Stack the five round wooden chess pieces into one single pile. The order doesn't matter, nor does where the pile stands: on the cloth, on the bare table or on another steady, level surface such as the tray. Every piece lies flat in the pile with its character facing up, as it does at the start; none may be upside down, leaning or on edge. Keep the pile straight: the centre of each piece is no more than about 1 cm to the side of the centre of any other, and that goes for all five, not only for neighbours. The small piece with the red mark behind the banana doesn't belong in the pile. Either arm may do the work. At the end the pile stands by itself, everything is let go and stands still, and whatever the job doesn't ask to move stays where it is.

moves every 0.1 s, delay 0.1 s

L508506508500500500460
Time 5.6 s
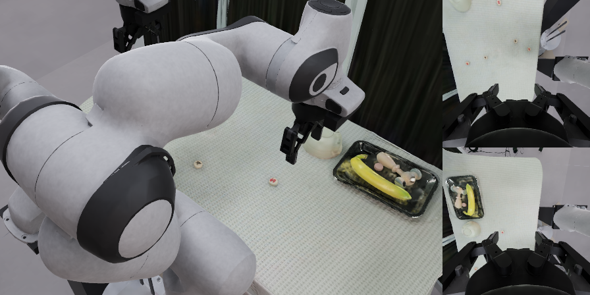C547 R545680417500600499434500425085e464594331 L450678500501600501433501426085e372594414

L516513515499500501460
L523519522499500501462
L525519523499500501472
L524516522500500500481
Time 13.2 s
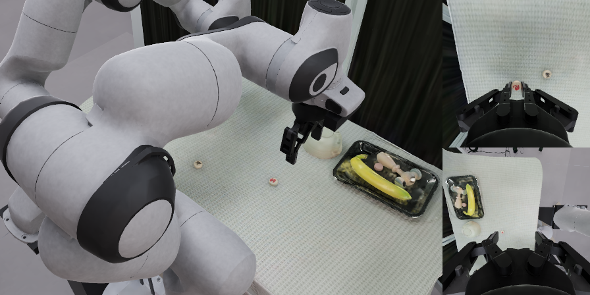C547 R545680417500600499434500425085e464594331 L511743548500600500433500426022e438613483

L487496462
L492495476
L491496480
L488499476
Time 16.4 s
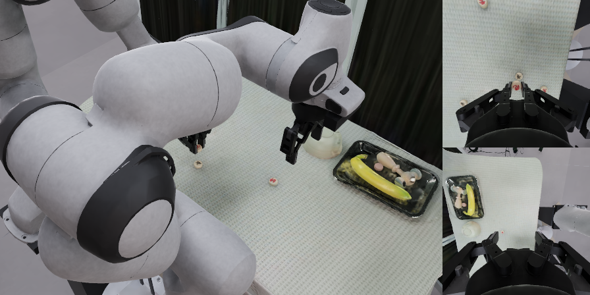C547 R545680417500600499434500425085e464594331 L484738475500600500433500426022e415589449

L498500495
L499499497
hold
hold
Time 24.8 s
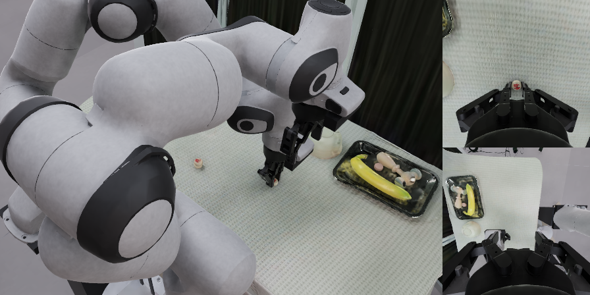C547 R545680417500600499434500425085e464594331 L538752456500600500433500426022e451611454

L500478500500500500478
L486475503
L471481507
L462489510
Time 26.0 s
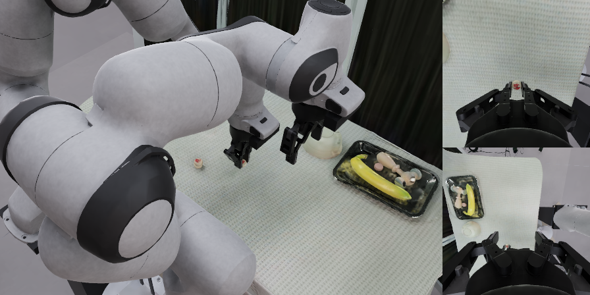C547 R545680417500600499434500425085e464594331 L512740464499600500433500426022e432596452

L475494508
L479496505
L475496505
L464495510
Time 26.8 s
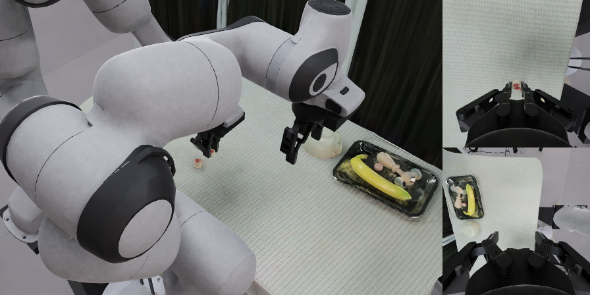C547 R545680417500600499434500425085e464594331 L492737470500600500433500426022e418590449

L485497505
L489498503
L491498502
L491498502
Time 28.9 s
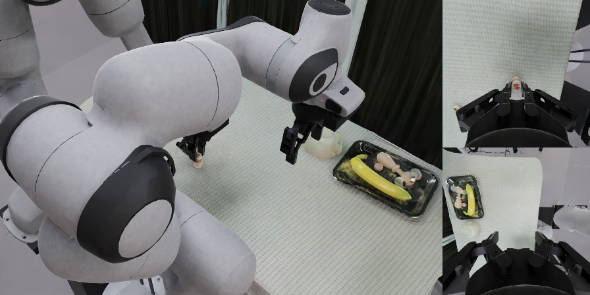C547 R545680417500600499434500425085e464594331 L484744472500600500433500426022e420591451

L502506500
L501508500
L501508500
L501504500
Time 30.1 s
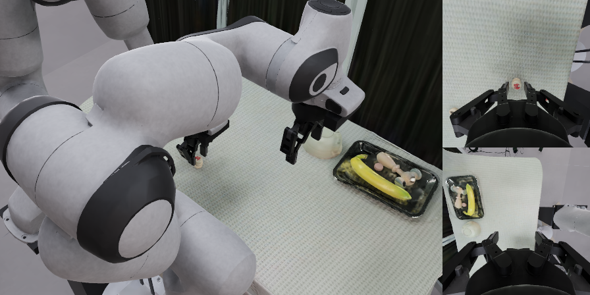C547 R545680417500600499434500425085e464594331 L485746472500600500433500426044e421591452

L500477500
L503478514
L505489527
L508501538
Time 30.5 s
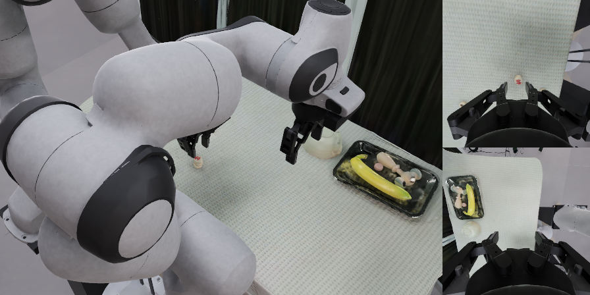C547 R545680417500600499434500425085e464594331 L486739477500600501433501426044e417590450

L507501524
L508499520
L508500525
L509502538
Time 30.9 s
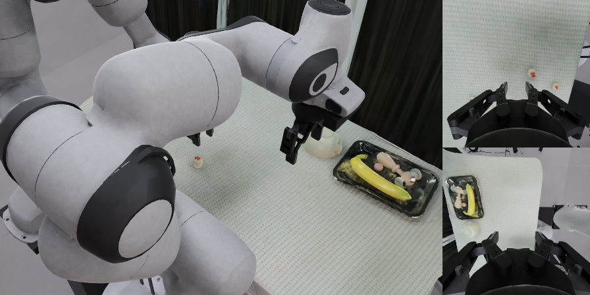C547 R545680417500600499434500425085e464594331 L489739488501600500433501426044e420591455

L506502527
L507502521
L509501525
L510503537
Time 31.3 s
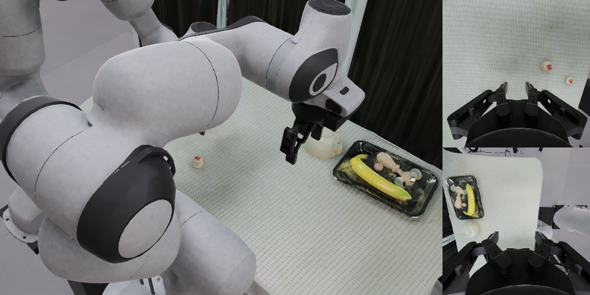C547 R545680417500600499434500425085e464594331 L492739500500600500433501426044e424594460

L506503526
L507503521
L508503525
L509504535
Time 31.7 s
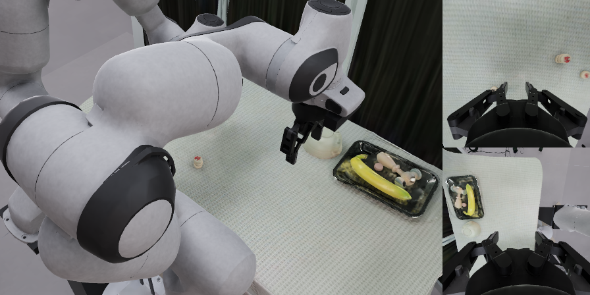C547 R545680417500600499434500425085e464594331 L495740511500600501433501426044e427597465

L506505526
L506504516
L506504514
L505506516
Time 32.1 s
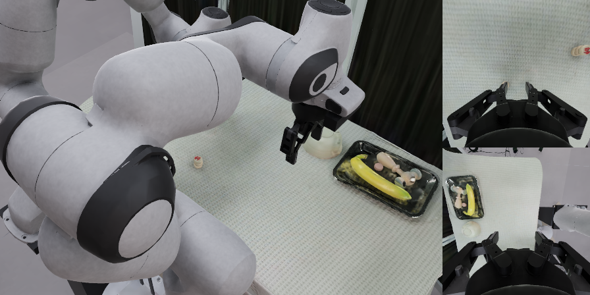C547 R545680417500600499434500425085e464594331 L498742520500600500433500426044e430600470

L504506514
L503504509
L502502508
L502502507
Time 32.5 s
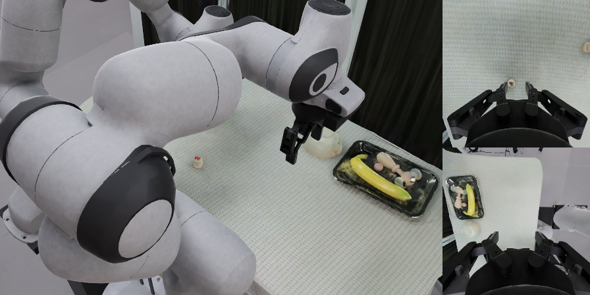C547 R545680417500600499434500425085e464594331 L499744525500600500433500426044e432603473

L502502507
L503503507
L502503507
L502502504
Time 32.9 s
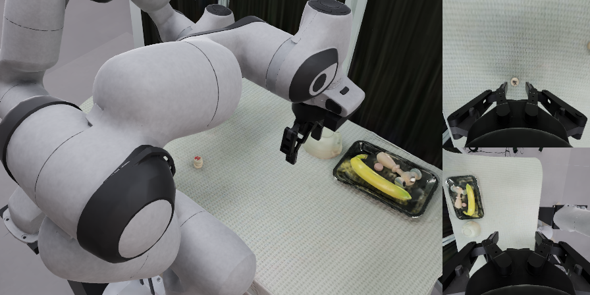C547 R545680417500600499434500425085e464594331 L500745528500600500433500426044e433604474

hold
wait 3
L500505500
L500510500
L500512501
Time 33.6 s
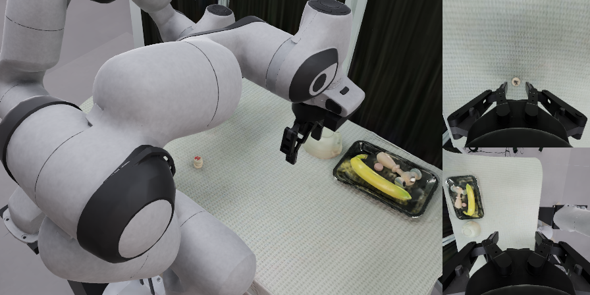C547 R545680417500600499434500425085e464594331 L499747528500600500433500426044e434605475

L501510502
L501504502
L501504501
L501507501
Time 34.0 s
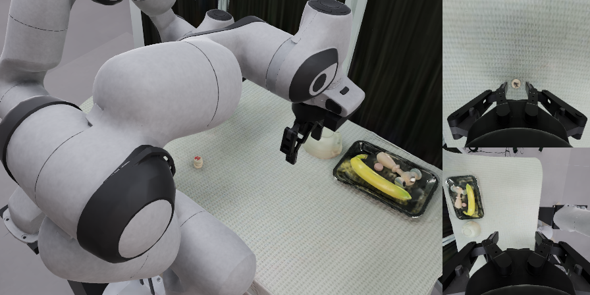C547 R545680417500600499434500425085e464594331 L500749528500600500433500426044e435607477

L500509501
L500508501
L500503501
hold
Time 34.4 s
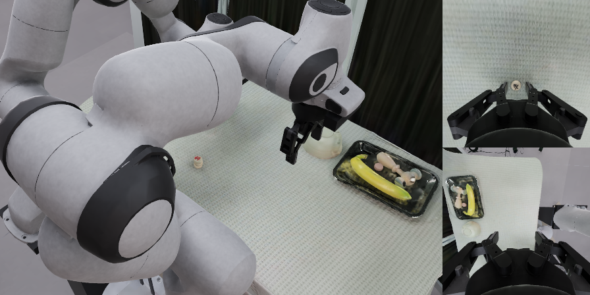C547 R545680417500600499434500425085e464594331 L500752528500600500433500426044e436608478

hold
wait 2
L500501500500500500460
L500501500500500500460
L500501500500500500460
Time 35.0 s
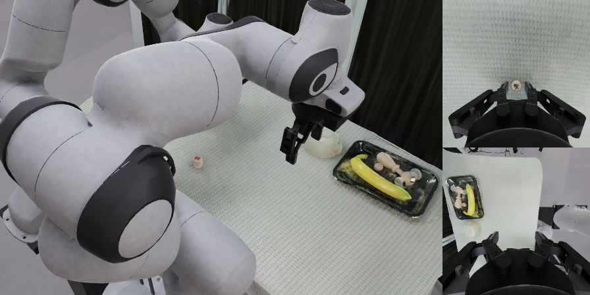C547 R545680417500600499434500425085e464594331 L500752528500600500433500426032e436608478

L500500500500500500468
L500499500500500500477
L500499500500500500478
L500488500500500500478
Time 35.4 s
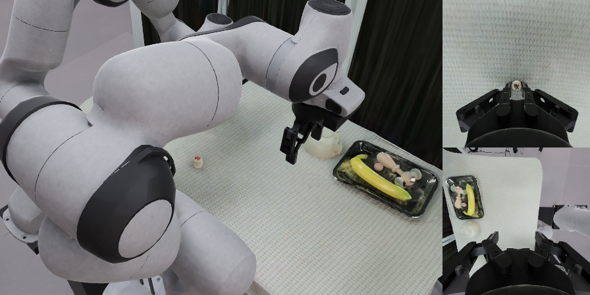C547 R545680417500600499434500425085e464594331 L500752528500600500433500426022e435607477

L500478500500500500478
L496475486
L491481471
L489488462
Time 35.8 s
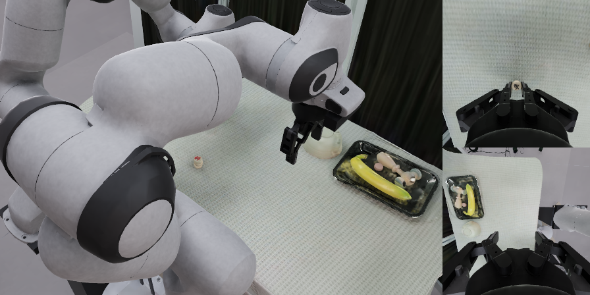C547 R545680417500600499434500425085e464594331 L498744523500600500432500426022e432603473

L494491478
L493492480
L492494474
L489492462
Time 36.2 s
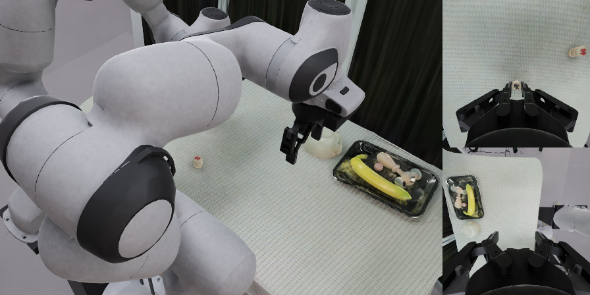C547 R545680417500600499434500425085e464594331 L495741513500600500433500426022e428598467

L494492474
L493494478
L491495474
L489492462
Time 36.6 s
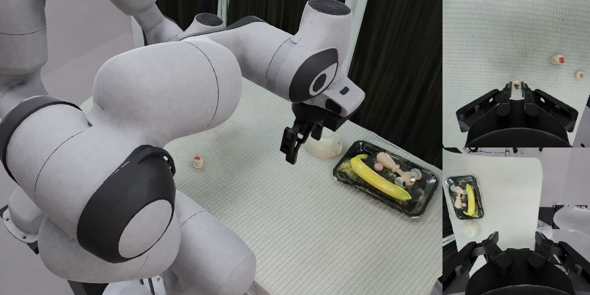C547 R545680417500600499434500425085e464594331 L492739502500600500433500426022e423594461

L493492473
L493495478
L492496474
L490494464
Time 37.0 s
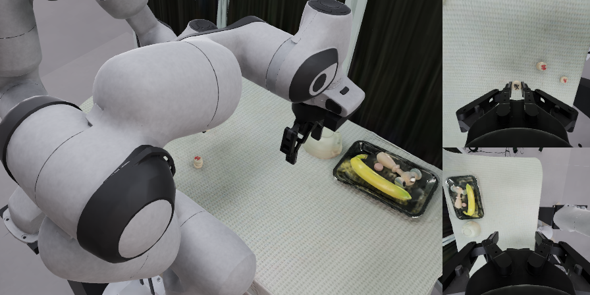C547 R545680417500600499434500425085e464594331 L489736491500600500433500426022e418591455

L493493473
L494496482
L494498485
L494497481
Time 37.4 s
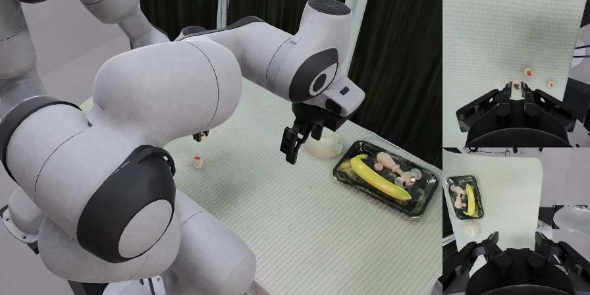C547 R545680417500600499434500425085e464594331 L486735481500600500433500426022e414589450

L495496485
L496497490
L497498491
L498498491
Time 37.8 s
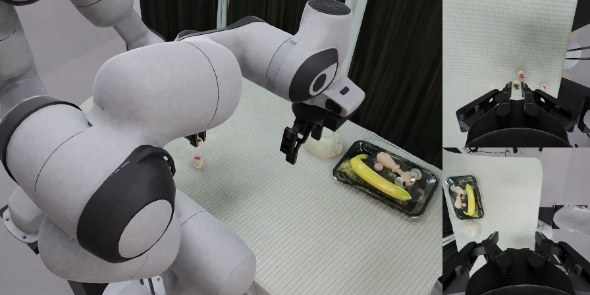C547 R545680417500600499434500425085e464594331 L485733476500600500433500426022e411588447

L497498491
L497499493
L497499492
L498499494
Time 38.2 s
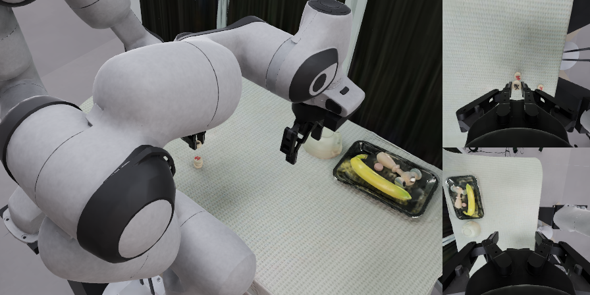C547 R545680417500600499434500425085e464594331 L484733473500600500433500426022e410588445

L499499497
hold
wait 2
L500508499
L501515498
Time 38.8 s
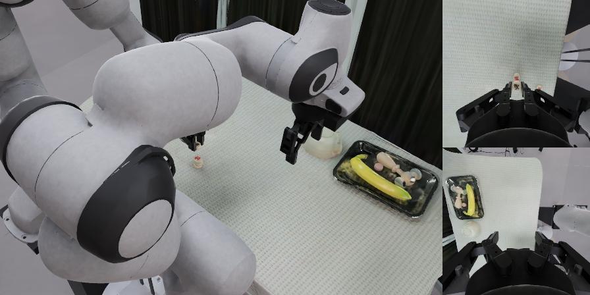C547 R545680417500600499434500425085e464594331 L484733473500600500433500426022e411588446

L502519498
L503515499
L503509501
L502507500
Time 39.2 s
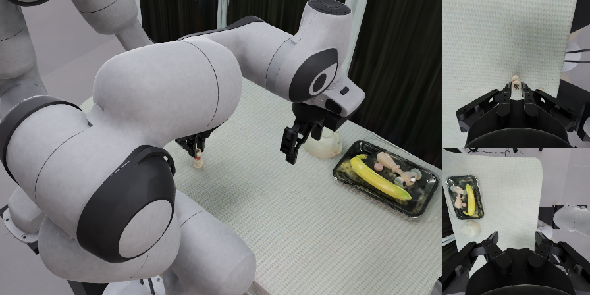C547 R545680417500600499434500425085e464594331 L484739472500600500433500426022e416589449

L501506500
L501506500
L501506501
L501508501
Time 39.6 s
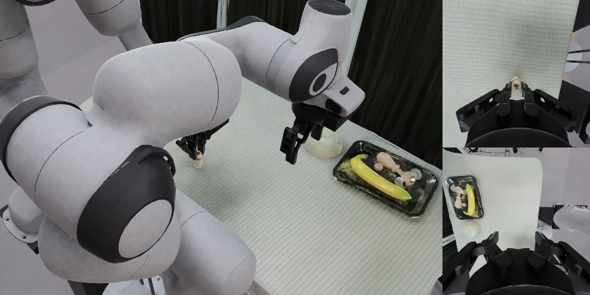C547 R545680417500600499434500425085e464594331 L484742472500600500433500426022e418590450

L501508501
L502505501
L502502501
hold
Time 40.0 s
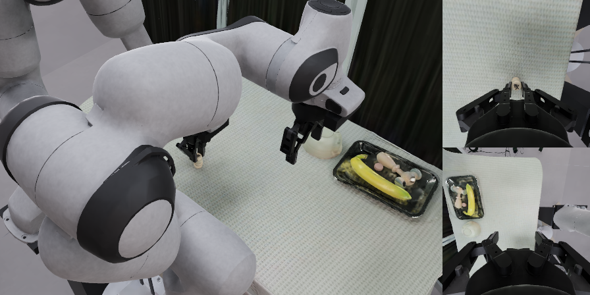C547 R545680417500600499434500425085e464594331 L485743472500600500433500426022e420591451

hold
hold
L500500500500500500522
L500500500500500500522
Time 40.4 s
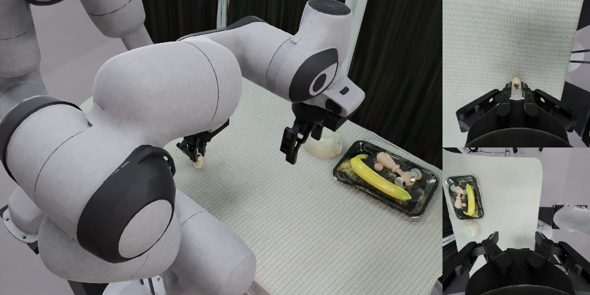C547 R545680417500600499434500425085e464594331 L485744472500600500433500426022e420591451

L500499500500500500522
L500499500500500500515
L500487500500500500506
L500476500
